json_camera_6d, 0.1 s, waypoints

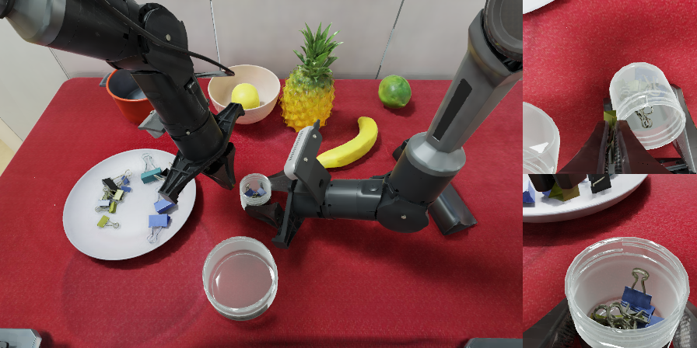R -4 39 507, -84 1 55, 35 -75 56, 51. L -54 9 448, 28 60 75, 49 -76 43, 3. Camera 458, -1 -59 -81
{"right": {"position": [-0.004, 0.039, 0.507], "rotation": [-0.416, -0.659, -0.627, 0.353, -0.752, 0.556], "gripper": 0.051}, "left": {"position": [-0.054, 0.009, 0.448], "rotation": [-0.828, -0.247, 0.503, 0.488, -0.758, 0.432], "gripper": 0.003}}

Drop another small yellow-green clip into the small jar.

{"right": {"position": [-0.004, 0.039, 0.507], "rotation": [-0.416, -0.657, -0.628, 0.361, -0.754, 0.549], "gripper": 0.046}, "left": {"position": [-0.032, 0.005, 0.455], "rotation": [-0.829, -0.216, 0.516, 0.461, -0.787, 0.411], "gripper": 0.000}}
